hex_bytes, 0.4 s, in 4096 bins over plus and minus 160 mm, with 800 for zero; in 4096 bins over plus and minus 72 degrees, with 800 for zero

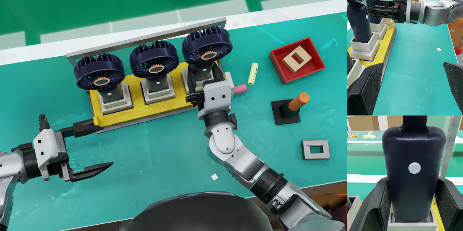R 55 628 266, -22 4 97, 97 2 22, 40. L -130 596 94, 91 29 29, 33 -10 -94, 65. Camera 731, 0 97 25, 100 0 0

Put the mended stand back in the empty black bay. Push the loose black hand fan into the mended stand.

7FF7FB8138067E97F8FFF800800800800800800331
